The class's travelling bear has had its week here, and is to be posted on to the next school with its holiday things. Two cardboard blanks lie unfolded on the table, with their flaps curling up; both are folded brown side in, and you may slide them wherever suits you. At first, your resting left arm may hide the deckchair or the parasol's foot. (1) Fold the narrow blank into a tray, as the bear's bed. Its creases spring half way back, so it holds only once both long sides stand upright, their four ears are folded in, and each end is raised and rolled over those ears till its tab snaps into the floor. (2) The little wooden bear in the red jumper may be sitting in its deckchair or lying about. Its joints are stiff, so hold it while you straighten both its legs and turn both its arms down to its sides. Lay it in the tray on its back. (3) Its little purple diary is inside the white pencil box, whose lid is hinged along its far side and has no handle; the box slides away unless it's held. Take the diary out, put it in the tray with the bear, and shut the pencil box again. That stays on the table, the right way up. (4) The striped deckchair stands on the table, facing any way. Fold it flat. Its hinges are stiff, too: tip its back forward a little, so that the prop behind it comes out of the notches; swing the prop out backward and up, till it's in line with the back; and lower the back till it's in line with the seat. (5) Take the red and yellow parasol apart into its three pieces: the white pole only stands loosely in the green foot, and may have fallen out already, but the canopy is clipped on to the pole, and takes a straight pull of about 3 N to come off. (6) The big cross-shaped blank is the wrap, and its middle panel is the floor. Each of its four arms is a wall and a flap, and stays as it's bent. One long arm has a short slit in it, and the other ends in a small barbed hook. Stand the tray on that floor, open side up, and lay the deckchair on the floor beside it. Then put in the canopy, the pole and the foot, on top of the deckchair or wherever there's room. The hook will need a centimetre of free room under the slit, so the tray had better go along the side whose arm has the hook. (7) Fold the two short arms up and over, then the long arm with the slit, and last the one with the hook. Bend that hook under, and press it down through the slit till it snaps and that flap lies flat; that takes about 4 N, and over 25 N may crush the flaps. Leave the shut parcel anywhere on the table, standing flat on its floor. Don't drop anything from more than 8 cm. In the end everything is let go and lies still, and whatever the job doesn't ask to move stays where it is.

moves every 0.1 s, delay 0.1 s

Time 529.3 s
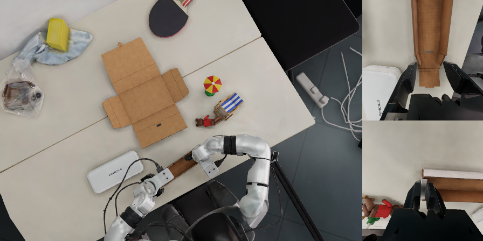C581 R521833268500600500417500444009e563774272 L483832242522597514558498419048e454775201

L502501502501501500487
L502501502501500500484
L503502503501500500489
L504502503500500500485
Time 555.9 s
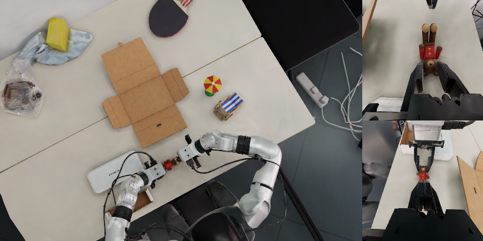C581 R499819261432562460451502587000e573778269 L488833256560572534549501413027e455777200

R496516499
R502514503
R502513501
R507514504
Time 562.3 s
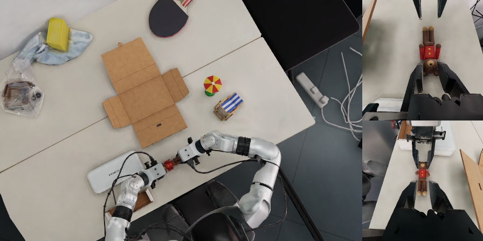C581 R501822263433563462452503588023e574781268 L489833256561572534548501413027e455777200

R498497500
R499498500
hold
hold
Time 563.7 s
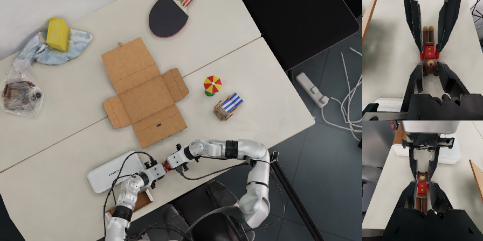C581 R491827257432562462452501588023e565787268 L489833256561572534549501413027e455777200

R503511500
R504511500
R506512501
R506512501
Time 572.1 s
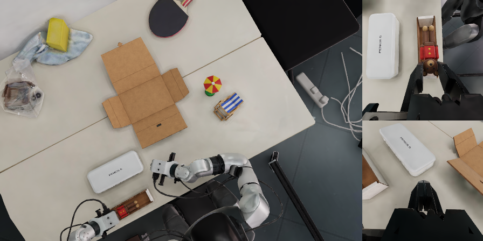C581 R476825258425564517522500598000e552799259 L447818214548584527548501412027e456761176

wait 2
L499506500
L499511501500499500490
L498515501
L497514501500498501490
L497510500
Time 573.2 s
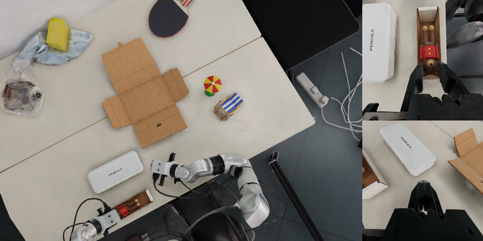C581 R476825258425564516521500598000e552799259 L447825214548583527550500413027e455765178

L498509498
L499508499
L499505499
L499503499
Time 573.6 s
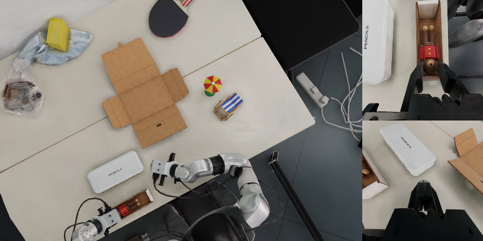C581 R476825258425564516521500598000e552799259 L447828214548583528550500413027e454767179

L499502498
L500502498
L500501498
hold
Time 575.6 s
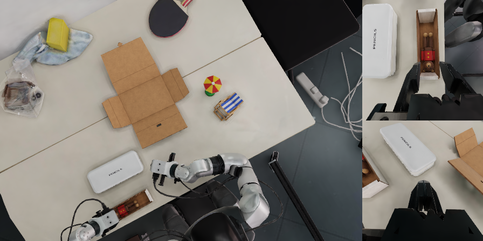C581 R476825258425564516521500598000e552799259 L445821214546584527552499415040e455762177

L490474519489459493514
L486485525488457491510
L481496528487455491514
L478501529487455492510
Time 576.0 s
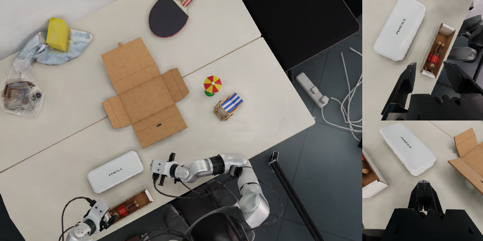C581 R476825258425564516521500598000e552799259 L440813222536586536587482455060e456758177

L476505528486455493514
L474506527486454494510
L474508525486453494514
L474508524487453494510
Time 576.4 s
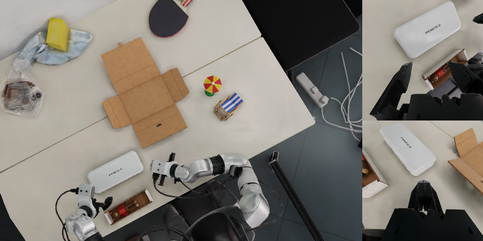C581 R476825258425564516521500598000e552799259 L433816232525590537596472504075e453761187

L482504513492469496505
L489499502497484499500
L494496498500496501500
L499497503
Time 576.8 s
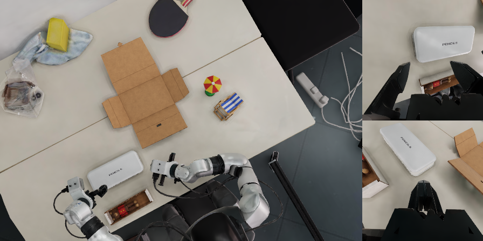C581 R476825258425564516521500598000e552799259 L428818236516592535587470539082e453764198

L499497503
L499497503
L499498503
L499499502
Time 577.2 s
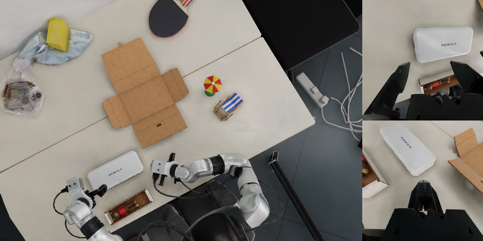C581 R476825258425564516521500598000e552799259 L428818236517592536587469539082e453764198

hold
hold
hold
hold
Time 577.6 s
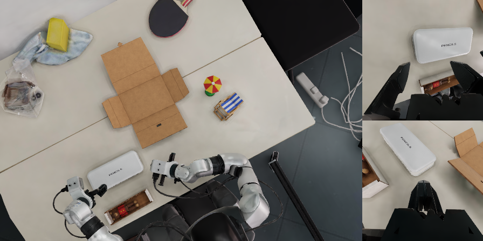C581 R476825258425564516521500598000e552799259 L427818237516592536587470538082e453764198

R494505501 L501505503
R489510503 L503511506
R485513506501501500500 L504515508
R484513508 L505514509
R488511505 L503512507
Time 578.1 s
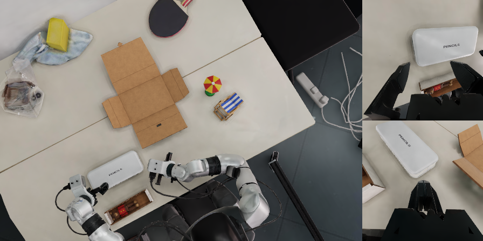C581 R472829258425564516522501598000e549800258 L428822238516593534588471538082e453766200

R492508504 L502511504
R494504502 L501510502
R493503501 L502510502
R492501499 L504506503
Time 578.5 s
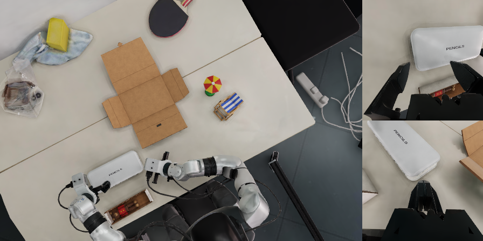C581 R469832259425564517522501597000e547800257 L429826239516593534588471538082e454768201

R492499498 L506503504
R492498497 L508500505
R492498498 L508500504
R494498499 L506500502
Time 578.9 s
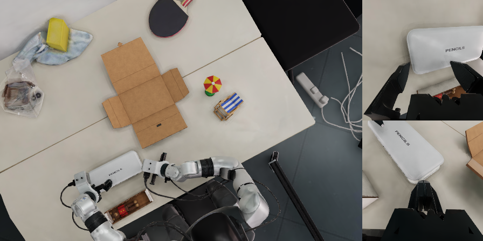C581 R467833258425564517522501597000e545800256 L430827241515593535588472538082e454769200

R497498500 L504500501
R498494499 L504496501
R497491499 L504493501
R497487499 L503490502
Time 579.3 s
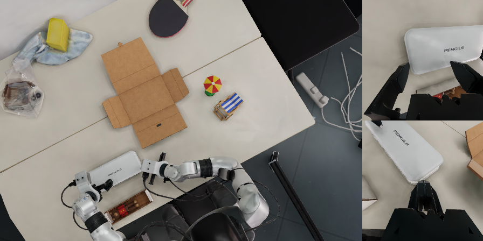C581 R467833258426564518523499597000e544799256 L431827240515593534588472538082e453768200

R497485501 L502487504
R496482501 L501486504
R495481502 L501486504
R495481503 L500487504
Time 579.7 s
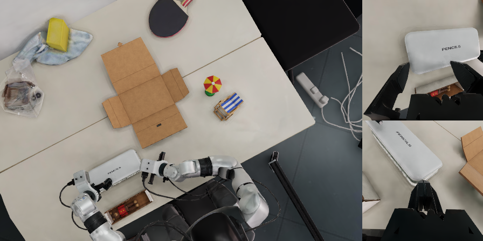C581 R466828259425564517522499598000e543798257 L431821242516592536588470538082e454766201

R496483505 L498488504
R496484507 L497489505
R495485508 L496490505
R497490507 L497494502
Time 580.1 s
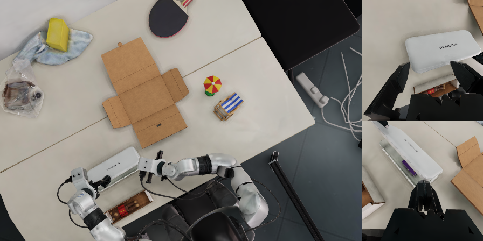C581 R465824260425564517521500598000e541796258 L430817245516592536588470537082e454764204

R498495505 L498498499
R499497502 L499500498
R499497502
R499496502
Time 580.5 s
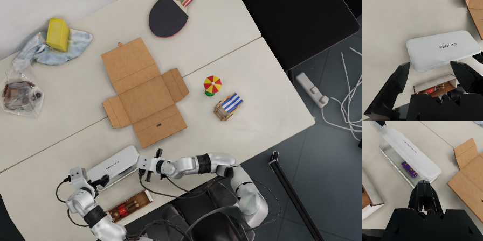C581 R464823261425564517522500598000e541795259 L430816245516592536588470538082e455764206

R499496502
R499497501
R500498501
hold
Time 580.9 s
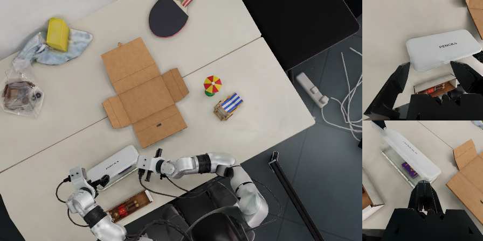C581 R464822262425564517522500598000e541794259 L430816245516592536588470538082e455764206

hold
hold
R506501501 L491500495
R512503503 L482500491
R516506500 L489489466511513509500
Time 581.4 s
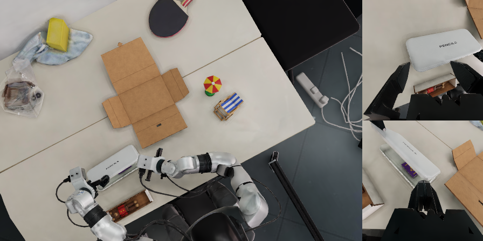C581 R466822262424563517522500598000e543795260 L428817244518591536587468537082e455763200

R517508497 L503478442522527518500
R506505495 L520480483510530512500
R496503496 L531496553493529504500
R502508497 L517501545487534507500
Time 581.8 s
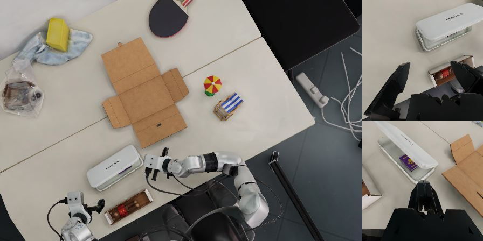C581 R469824262425563517522500598000e547796260 L429813233515590541597478511082e454759183

R512512498 L493496486491535517500
R512509498 L496493468497547519500
R505504498 L511493479499556518500
R501502498 L516494483500557518500
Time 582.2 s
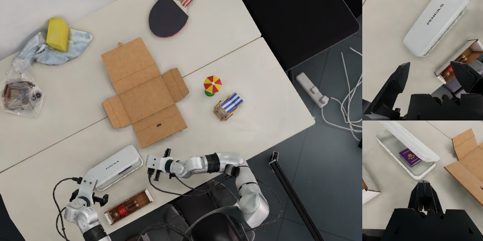C581 R472826262424563517522501598000e549798260 L430811232513596523591498459082e454759188

R501503499 L520495486500557518500
R501503499 L525500492500557517500
R501503499 L527504496500557517500
R501502500 L526508503500557518500
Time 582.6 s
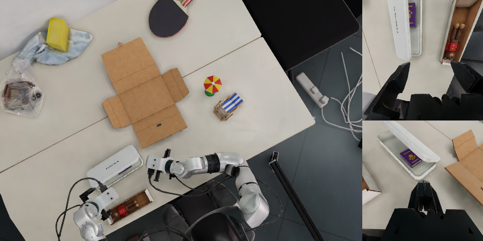C581 R472826261424563517522500598000e549798260 L436810228506598517552511416082e455756180

L525510508500556518500
L522513511500556518495
L520514513500555518495
L517515515500556518500
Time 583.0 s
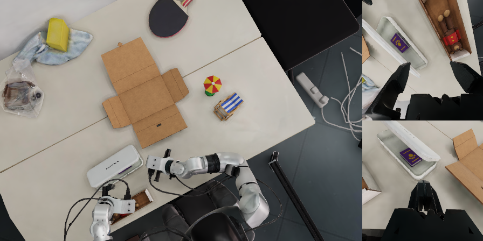C581 R472826261425563517522500598000e549798259 L443814230495598517485516402079e455756179

L515516516500555518500
L511516517500555518500e494515515
L508516518500554519500e495516516
L503506515501535513500
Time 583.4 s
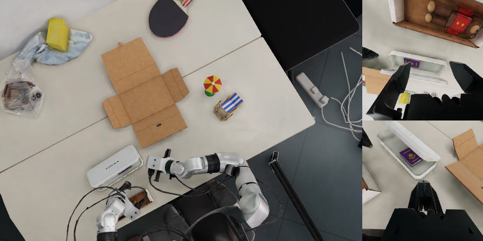C581 R472826261425563517522500598000e549798259 L449821235488597522425506434078e454759184

L497497510502516508500
L499498503501504501500
L500499503
L501499502
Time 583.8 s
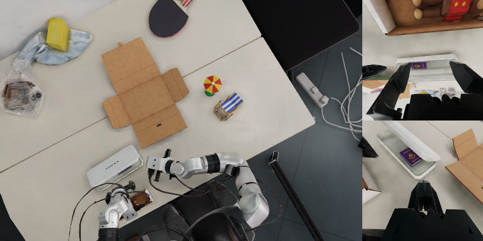C581 R472826261425563517522500598000e549798259 L448822238485596526412499453078e453761186

L501499502
hold
hold
hold
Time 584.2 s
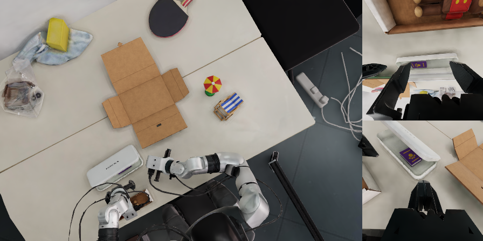C581 R472826261425563517522500598000e549798260 L449821238485595526412499453078e453761186

hold
R494500504500498500500 L499505510500497500500
R489501508500495500500 L498509520500495500500
R485501512500493500500 L495511526500492500500
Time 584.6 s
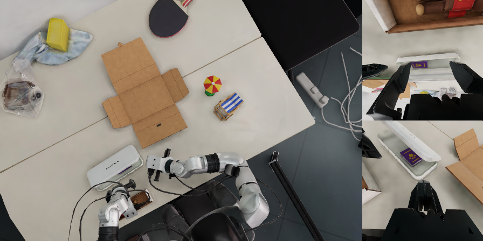C581 R470826263424564515519500598000e548797260 L449823242486595527412500452078e453763189

R484501511500492500500 L493511525500490500500
R485501505500495500500 L492511519500493501500
R486500498 L491512513500496501500
R489499494 L491511506
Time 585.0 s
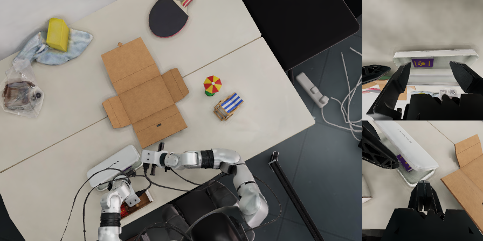C581 R465827265424564509513501599000e544793261 L448828249484596525416500446078e453767197

R490497495 L494511503
R490497496 L496511500
R490497496 L498511501
R492493497 L498507500
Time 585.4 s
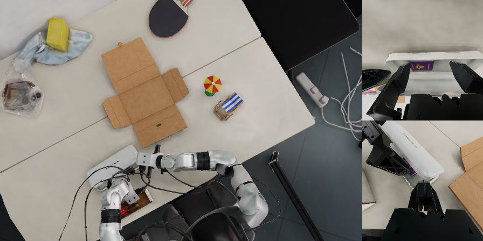C581 R463827263424564509512501599000e541793260 L447831250484596525416500446078e453769198

R493488498 L499503500
R496483496500503500500 L500500495500502500500
R497478494499506501500 L502500490500505500500
R496478497499506501500 L503500489500506501500
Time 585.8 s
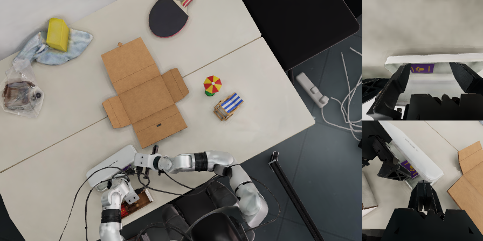C581 R461823262424564513516500599000e538792260 L447832249484595526416500446078e453770198

R494479502500505501500 L503501490500506501500
R491482510 L503501494499504500500
R490486515 L501501496
R493492511 L500500498
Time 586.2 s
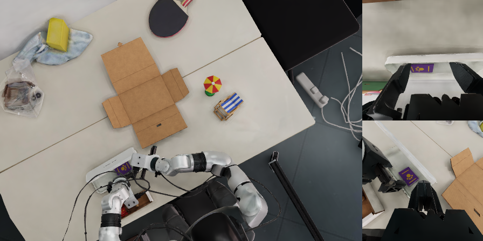C581 R459817264424564516520499598000e537790260 L447832247484595527413500450078e453769195

R502497505
R508499502
R511499500
R509499499
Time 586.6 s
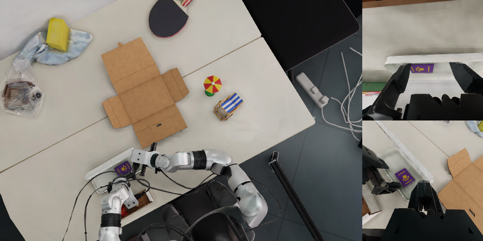C581 R460817266425564516521500598000e537789261 L447832246485595526413500451078e453769195

R507498498
R507498498
R507499499
R507498499
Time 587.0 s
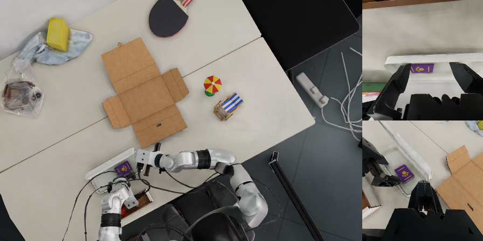C581 R464818266425564516520500598000e540791262 L447832246485595526413500451078e453769195

R505498500
R502497499
R500498499
hold
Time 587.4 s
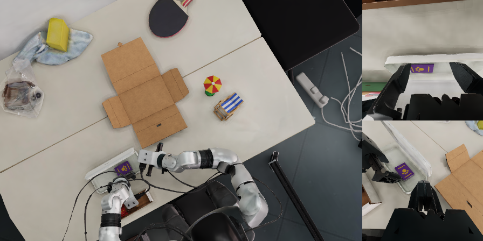C581 R465818266424564516520500598000e542791262 L447832246485595526413500451078e453769195

R499498500
R499498500
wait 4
L504499503
L507498506500499500500
L510498508
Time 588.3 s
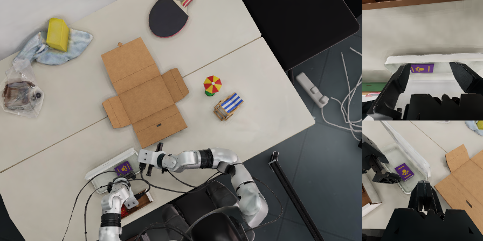C581 R465817266424563516521500598000e542791262 L448832246484595525413498451078e453769196

L512497511501498499500
L507499511
L502502512
L497503511
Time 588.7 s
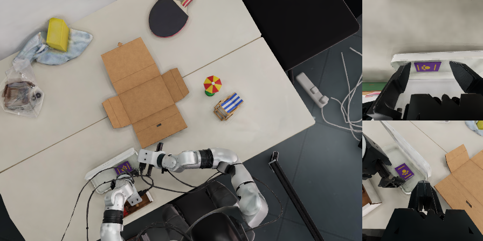C581 R465817266424563516521500598000e542791262 L450832250484595525413499450078e453770198

L496504508
L496503507
L496503507
L496503508
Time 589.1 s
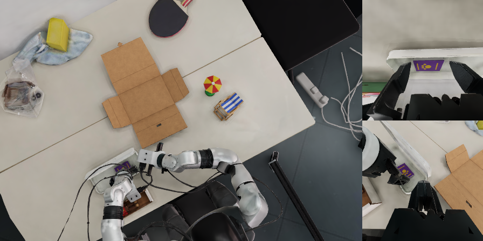C581 R465817266424563516521500598000e542791262 L449834252484595525414499449078e454771201

L496503507
L498502505
L499500503
L501499502
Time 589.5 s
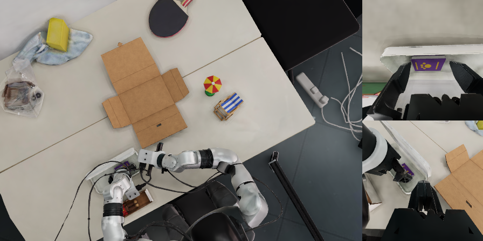C581 R465817266424563516521500598000e542791262 L448835253484596525414499449078e454771203

L501499502
L502500502
L501500502
L501499502
hold
L501500501501500500474
L501500500500500500474
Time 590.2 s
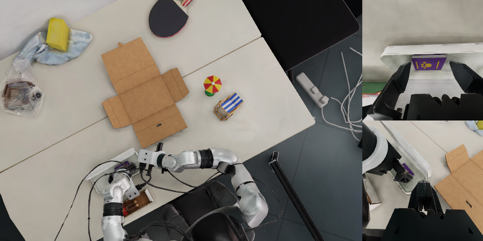C581 R465817266424563516521500598000e542791262 L448834254484595525414499449072e454771203

L500500500500500500486
L500501499500499500495
L500501499500500500495
L500500500500500500495
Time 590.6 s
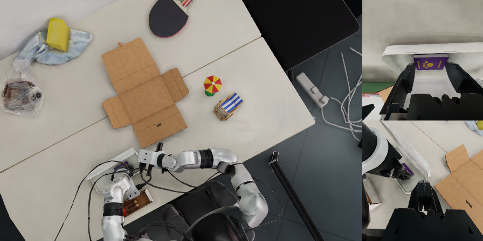C581 R465817266424563516521500598000e542791262 L448834254484595526414499449058e454771203

L500500499500500500505
hold
hold
hold
